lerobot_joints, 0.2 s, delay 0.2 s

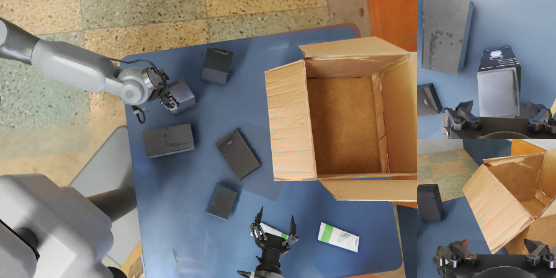R joints 41 -33 -68 117 65 -35 -34, 411 -453 346, 76 30 -58, 38 -93 1, 89. L joints -33 -58 73 -100 36 -43 57, 507 32 214, 25 -12 -96, 47 88 1, 89. Camera 386 -208 1438, 6 4 -100, 63 -78 1
{"right_j1.pos": 40.9, "right_j2.pos": -33.3, "right_j3.pos": -68.2, "right_j4.pos": 116.5, "right_j5.pos": 65.2, "right_j6.pos": -35.4, "right_j7.pos": -33.6, "right_grip.pos": 100, "left_j1.pos": -33.0, "left_j2.pos": -58.4, "left_j3.pos": 73.5, "left_j4.pos": -100.3, "left_j5.pos": 35.9, "left_j6.pos": -42.6, "left_j7.pos": 57.1, "left_grip.pos": 99}

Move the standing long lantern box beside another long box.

{"right_j1.pos": 40.9, "right_j2.pos": -33.3, "right_j3.pos": -68.2, "right_j4.pos": 116.5, "right_j5.pos": 65.2, "right_j6.pos": -35.4, "right_j7.pos": -33.6, "right_grip.pos": 100, "left_j1.pos": -32.2, "left_j2.pos": -60.4, "left_j3.pos": 78.7, "left_j4.pos": -97.7, "left_j5.pos": 40.9, "left_j6.pos": -39.0, "left_j7.pos": 50.9, "left_grip.pos": 100}
